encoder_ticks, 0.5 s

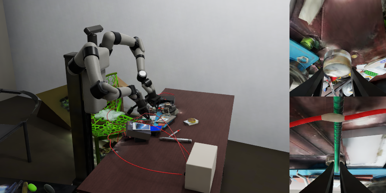R joints -42 32 -81 -116 -84 -16 -68, 337 58 39, 42 12 -90, -26 97 1, 8. L joints -62 61 -97 -120 -35 39 -58, 326 234 48, 13 27 -95, -89 46 1, 39. Camera 930 -1583 823, -33 88 -34, 94 35 0
1574,2414,1126,728,1094,1865,1272,8,1340,2738,940,684,1653,2495,1386,39

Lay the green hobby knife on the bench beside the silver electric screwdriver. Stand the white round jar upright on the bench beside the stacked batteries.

1589,2467,1044,659,886,1986,1265,0,1299,2767,932,642,1660,2500,1363,0
